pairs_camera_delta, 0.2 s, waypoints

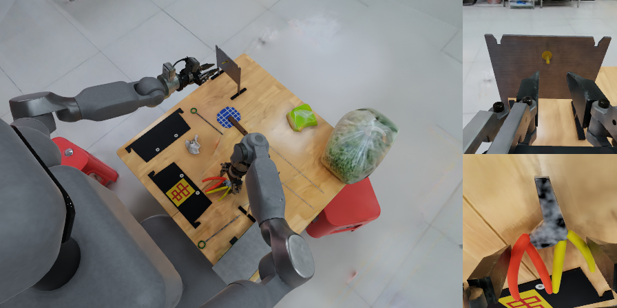R -25 121 1120, -33 47 82, 40 86 -32, 75. L -68 -353 1147, 73 -45 51, 64 71 -29, 28. Camera 1111, 0 -38 -93

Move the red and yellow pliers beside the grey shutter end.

R: position x=+51 y=-13 z=+6 rotation rx=+0.1 ry=+0.8 rz=+2.6 grip=-41 | L: position x=+0 y=-1 z=+0 rotation rx=+0.0 ry=+0.0 rz=+0.0 grip=+1
